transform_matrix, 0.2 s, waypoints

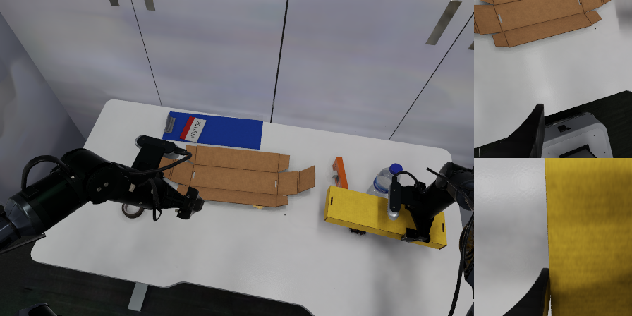R 414 -380 124, -1 5 -100, 100 -4 -1, 91. L 268 156 348, 31 -31 -90, -22 -94 25, 99. Camera 17 -16 958, 51 10 -85, 19 -98 0
right matrix: 0.045 0.999 -0.012 0.414 0.998 -0.044 0.045 -0.380 0.045 -0.014 -0.999 0.124; gripper: 0.091
left matrix: 0.924 -0.217 0.315 0.268 -0.117 -0.945 -0.307 0.156 0.364 0.247 -0.898 0.348; gripper: 0.099

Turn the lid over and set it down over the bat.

right matrix: 0.004 1.000 -0.005 0.423 1.000 -0.004 0.007 -0.392 0.007 -0.005 -1.000 0.114; gripper: 0.088
left matrix: 0.915 -0.242 0.322 0.272 -0.154 -0.949 -0.275 0.157 0.372 0.202 -0.906 0.342
